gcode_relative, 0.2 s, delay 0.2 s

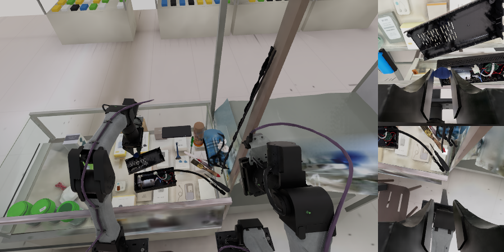R 120 -214 297, 67 16 -72, 19 -98 -4, 29. L 368 185 113, 13 0 -99, -7 -100 0, 26. Camera -118 -30 861, 63 -3 -77, -8 -100 -2

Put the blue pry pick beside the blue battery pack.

T1 G91 G1 X2.6 Y14.4 Z-2.8 A0.7 B1.7 C3.9 S29.0
T2 G91 G1 X-0.2 Y26.6 Z-3.4 A-0.4 B0.3 C-0.1 S19.2
